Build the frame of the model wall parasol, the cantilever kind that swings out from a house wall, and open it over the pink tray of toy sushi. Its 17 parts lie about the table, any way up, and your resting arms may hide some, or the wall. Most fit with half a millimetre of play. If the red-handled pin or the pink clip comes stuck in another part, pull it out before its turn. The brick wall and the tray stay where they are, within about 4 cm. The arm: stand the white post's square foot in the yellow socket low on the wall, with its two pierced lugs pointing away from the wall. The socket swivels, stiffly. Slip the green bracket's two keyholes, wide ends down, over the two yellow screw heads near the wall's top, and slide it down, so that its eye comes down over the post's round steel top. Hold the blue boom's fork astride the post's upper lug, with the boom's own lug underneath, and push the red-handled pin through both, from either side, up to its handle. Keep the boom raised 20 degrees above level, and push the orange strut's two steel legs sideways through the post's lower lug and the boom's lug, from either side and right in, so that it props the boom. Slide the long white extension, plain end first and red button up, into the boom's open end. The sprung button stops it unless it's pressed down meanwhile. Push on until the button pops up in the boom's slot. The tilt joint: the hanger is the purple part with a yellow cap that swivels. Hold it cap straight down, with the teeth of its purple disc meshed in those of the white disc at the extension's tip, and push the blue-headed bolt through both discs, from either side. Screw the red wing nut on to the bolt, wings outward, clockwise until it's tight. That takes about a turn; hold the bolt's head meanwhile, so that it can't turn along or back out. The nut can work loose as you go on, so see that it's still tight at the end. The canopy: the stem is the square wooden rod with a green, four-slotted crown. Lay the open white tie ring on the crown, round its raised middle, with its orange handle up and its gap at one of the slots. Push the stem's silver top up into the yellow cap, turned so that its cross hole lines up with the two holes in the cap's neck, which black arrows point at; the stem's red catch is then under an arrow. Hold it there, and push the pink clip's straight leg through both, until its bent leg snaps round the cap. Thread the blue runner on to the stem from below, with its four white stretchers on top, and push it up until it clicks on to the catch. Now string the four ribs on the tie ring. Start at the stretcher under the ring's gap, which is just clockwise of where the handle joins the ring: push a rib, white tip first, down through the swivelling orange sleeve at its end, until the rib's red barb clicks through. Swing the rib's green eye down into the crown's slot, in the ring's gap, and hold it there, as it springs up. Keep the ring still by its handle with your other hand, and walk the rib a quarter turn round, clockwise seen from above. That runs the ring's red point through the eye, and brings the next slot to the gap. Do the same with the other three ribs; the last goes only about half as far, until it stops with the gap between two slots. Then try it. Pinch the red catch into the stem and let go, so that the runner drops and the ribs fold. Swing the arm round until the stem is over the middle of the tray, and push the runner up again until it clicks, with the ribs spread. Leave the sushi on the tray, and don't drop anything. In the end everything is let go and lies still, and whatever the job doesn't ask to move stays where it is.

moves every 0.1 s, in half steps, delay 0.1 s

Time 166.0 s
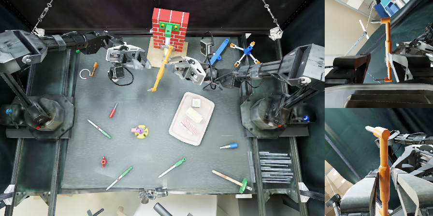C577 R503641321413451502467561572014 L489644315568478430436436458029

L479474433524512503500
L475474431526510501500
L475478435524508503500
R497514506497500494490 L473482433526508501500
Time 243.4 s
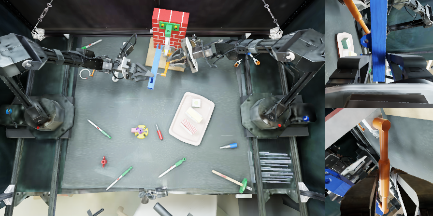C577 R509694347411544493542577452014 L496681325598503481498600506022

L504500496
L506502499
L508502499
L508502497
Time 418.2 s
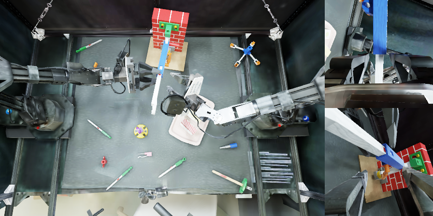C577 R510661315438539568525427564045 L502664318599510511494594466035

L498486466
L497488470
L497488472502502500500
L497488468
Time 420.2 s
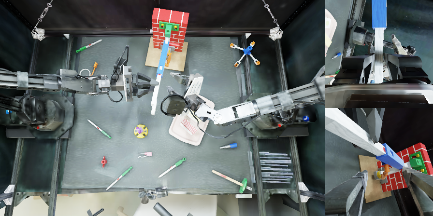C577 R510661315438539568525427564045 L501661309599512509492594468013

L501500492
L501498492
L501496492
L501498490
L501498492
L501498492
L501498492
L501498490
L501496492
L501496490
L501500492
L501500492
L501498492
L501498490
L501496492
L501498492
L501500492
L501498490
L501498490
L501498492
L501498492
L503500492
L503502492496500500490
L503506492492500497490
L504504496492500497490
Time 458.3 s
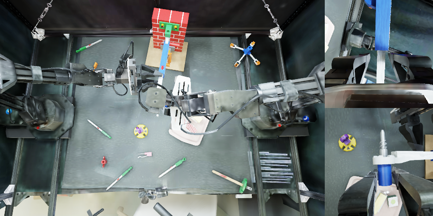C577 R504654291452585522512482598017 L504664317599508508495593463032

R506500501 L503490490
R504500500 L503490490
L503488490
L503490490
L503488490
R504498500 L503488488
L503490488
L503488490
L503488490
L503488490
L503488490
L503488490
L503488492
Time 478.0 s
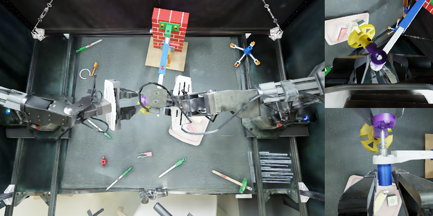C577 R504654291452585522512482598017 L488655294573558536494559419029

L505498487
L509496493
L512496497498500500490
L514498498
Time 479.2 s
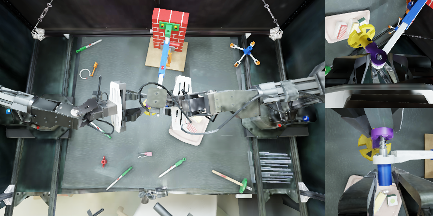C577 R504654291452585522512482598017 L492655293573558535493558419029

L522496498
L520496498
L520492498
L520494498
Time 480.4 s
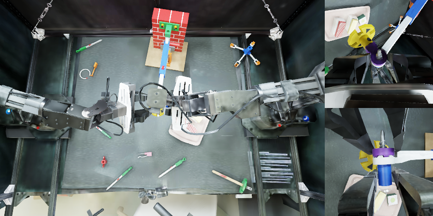C577 R505655291453585522512482598017 L498656292573559536493558419029

hold
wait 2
L500500498500500500519
L500500498500500500519
L500500498500500500517
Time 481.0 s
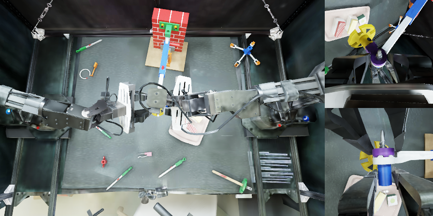C577 R504654291452585522512482598017 L498655292573559536494558419045

hold
hold
R504502502
hold
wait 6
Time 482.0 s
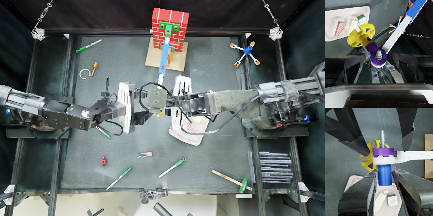C577 R504654291452585522512482598017 L498655292573559536494558419047

L481486490
L462470480
L444472460502502498500
L437486449506506499500
L454498461506504499500
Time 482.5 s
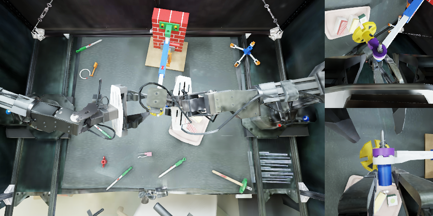C577 R504654291452585522512482598017 L490651287573558536494559419047

L473524467508508497500
L485552466510512497500
L489566455513516495500
L492552465510512499500
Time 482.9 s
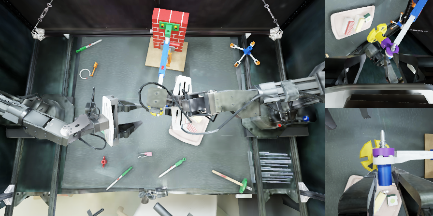C577 R504654291452585522512482598017 L487657280577554535492562422047

L499538454507520495500
L508530441503526488500
L508528441503526490500
L507520434499530492500
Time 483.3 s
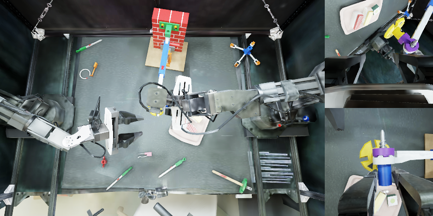C577 R504654291452585522512482598017 L488661271584548525486564424047

L508516426497534492500
L505514438497528494500
L501512434497528494496
L498512425494532495500
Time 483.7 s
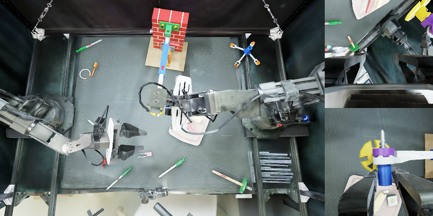C577 R504654291452585522512482598017 L490662259590544509477562425047

L497512435496528498500
L493512435496530500500
L490514428496534500500
L488514438496528502500
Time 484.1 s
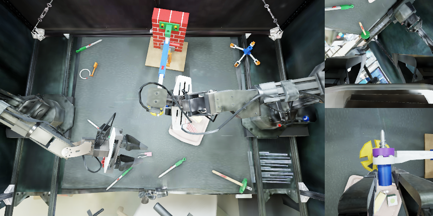C577 R504654291452585522512482598017 L489663247590542490465559428044

L481516436498530504500
L475520429497534506500
L476520439497528506500
L470522439499530508500
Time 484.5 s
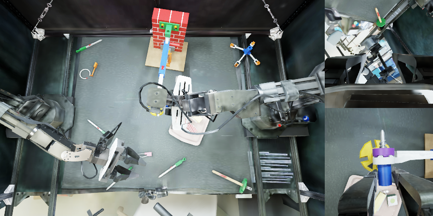C577 R504654291452585522512482598017 L486665235586543473451557434044

L465524434499534510500
L470520446499528508500
L465524448501528510500
L458528443501532514500
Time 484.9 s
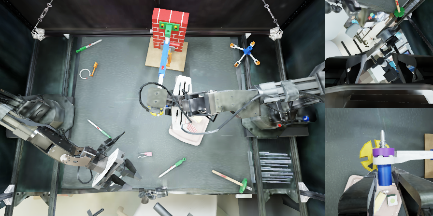C577 R504654291452585522512482598017 L481668226578546458438554443044

L466524456501526512500
L458524457502526514500
L453524453504530517500
L464518464502524514500
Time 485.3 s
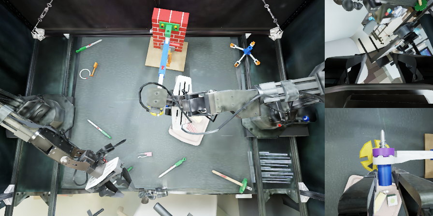C577 R504654291452585522512482598017 L473673218565554446424548456044

L457524469508524515500
L449528470512528519500
L436540475518532522500
L431544483520532524500
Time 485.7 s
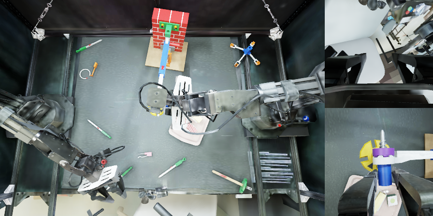C577 R504654291452585522512482598017 L464678213548564440413540472044

L434544495521528526500
L435546503525526527500
L442546516527520525500
L441546526531520525500
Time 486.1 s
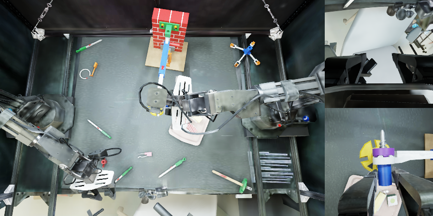C577 R504654291452585522512482598017 L452687214527579446404527491044

L448544537534516524500
L453542545536512524500
L458538554538508522500
L462536558538506520500
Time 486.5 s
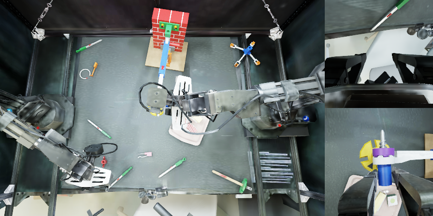C577 R504654291452585522512482598017 L445694221513591460401515502044

L469532565540504518500
L473528567540502516500
L483518546527502509500
L488516541523500507500
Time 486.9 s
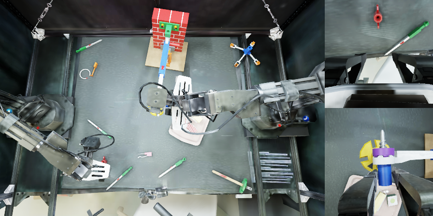C577 R504654291452585522512482598017 L439700233502599485400503506044

L492514539523498507500
L491516543523498507500
L495510528516498504500
L498514516508498503500
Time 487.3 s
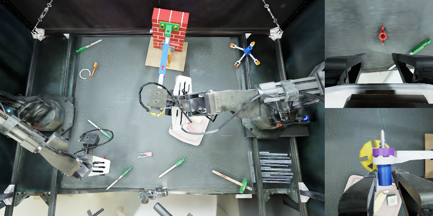C577 R504654291452585522512482598017 L438702239500600497400500506044

L499520510
L499524510504498502500
L499522512
L495522513504496502500
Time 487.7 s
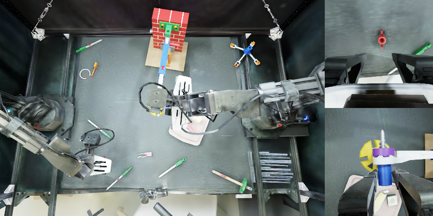C577 R504654291452585522512482598017 L439705240500600499400500506044

L496522516504496502500
L497522514504494502500
L497520514502494504500
L497514512
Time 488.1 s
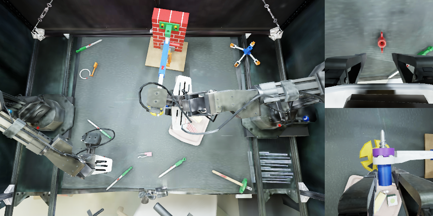C577 R504654291452585522512482598017 L439708241500600500400500505044

L497510512
L495508512
L495506510
L495506510
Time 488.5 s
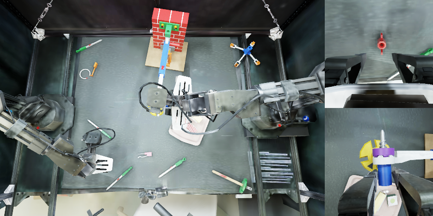C577 R504654291452585522512482598017 L439708241499600500400499504044

L495506510
L497504508
L495504508
L495506512
L495504510
L495504510
L495506510
L495504510
L495504510
L495506510
L495504510
L497504508
L495504508
L495504508
L495504510
L495504510
L495506510
L497504508
L495504510
L495504510
L497510512
L497516512
L497516514
L495518513502496504500
L495520513502496504500
L495518513502496504500
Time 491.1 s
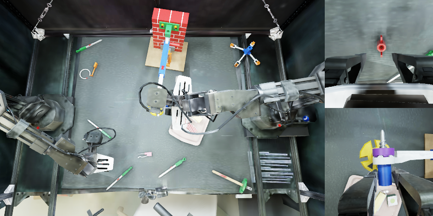C577 R504654291452585522512482598017 L439710242499600500400499504044

L497518514502494504500
L495520513502494504500
L497518514502494502500
L495516513
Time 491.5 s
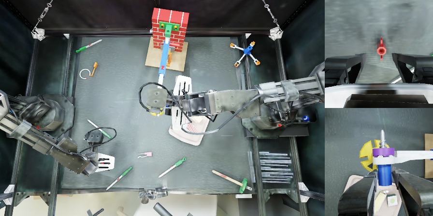C577 R504654291452585522512482598017 L439713242499600500400499503044

L494520515502494504500
L494516515502494504500
L495518513502494504500
L495520512
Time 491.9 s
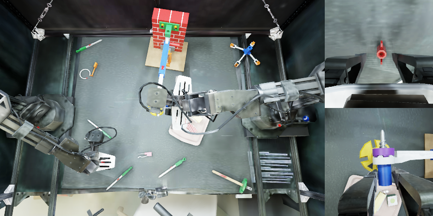C577 R504654291452585522512482598017 L439715243499600500400499502044

L495522510
L493516511
L495516510
L493520511
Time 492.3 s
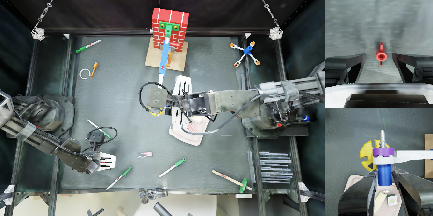C577 R504654291452585522512482598017 L439717243499600500400499502044

L495522512
L493516511
L493510511
L493506511
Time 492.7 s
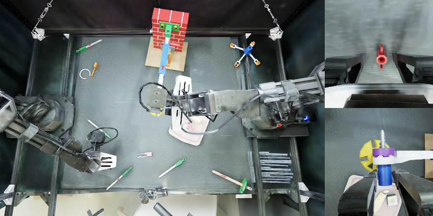C577 R504654291452585522512482598017 L440719243499600500400499502044

L493506511502498504460
L495506510502496504460
L495504512502496504469
L495504512502496502484
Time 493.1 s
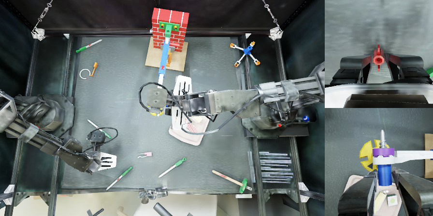C577 R504654291452585522512482598017 L439719243498600500400498502016

L495504510502496502484
L495504510502498502484
L500500500500500500490
L500500500
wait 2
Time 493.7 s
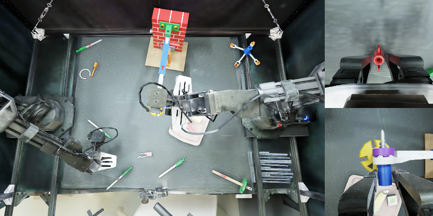C577 R504654291452585522512482598017 L440719243499600501400499502016

hold
L498476500
L500452500
L513432505496506496490
L527428511493512491490
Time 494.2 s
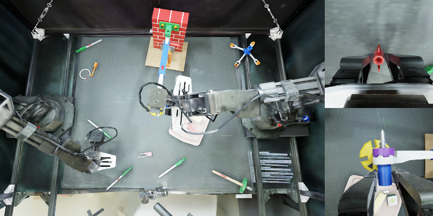C577 R504654291452585522512482598017 L440714243498600501400498504017

L543450527492522483490
L558470540492528479490
L563486547495532475490
L561494555497532474490
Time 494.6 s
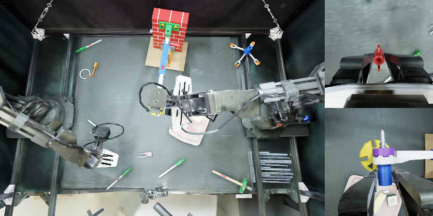C577 R504654291452585522512482598017 L448707248509599496403510522017

L554498558499532474490
L552496558501532474490
L550496560505530472490
L548496559507530473490
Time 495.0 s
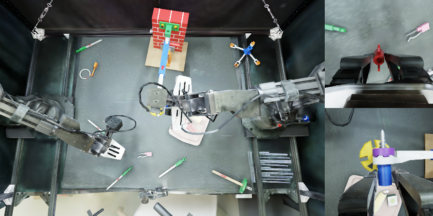C577 R504654291452585522512482598017 L458707257524597493413525542017

L544496563509532473490
L543494565511530473490
L539494567513528473490
L537492566515530473490
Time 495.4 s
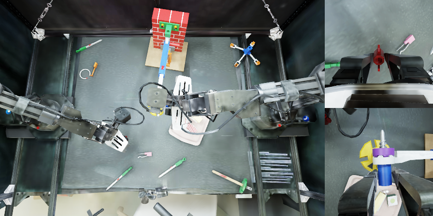C577 R504654291452585522512482598017 L466706267538592493428534560017

L533490566517528472490
L533488568519528472490
L529486565523528474490
L527484567523526474490
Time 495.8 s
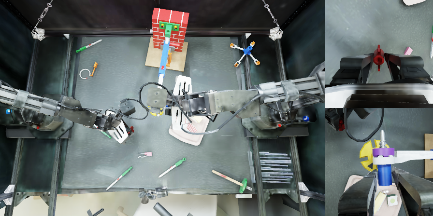C577 R504654291452585522512482598017 L472705277550586495447536577017

L523482565525524474490
L521482565525524474490
L518480562527524475490
L518478560529522475490
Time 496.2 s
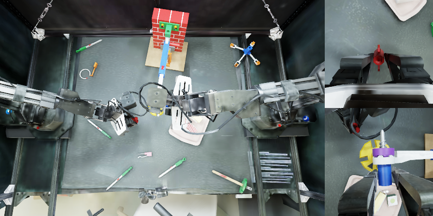C577 R504654291452585522512482598017 L477702288562579499466529589017

L514474560531522477490
L512474558533522477490
L508472553533522477490
L507472551533520477490
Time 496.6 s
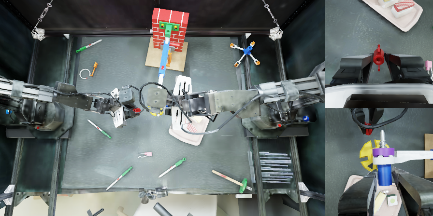C577 R504654291452585522512482598017 L480698297572570502483515597017

L505468549535518478490
L505466549533514475490
L503464545529510477490
L502462542531512477490
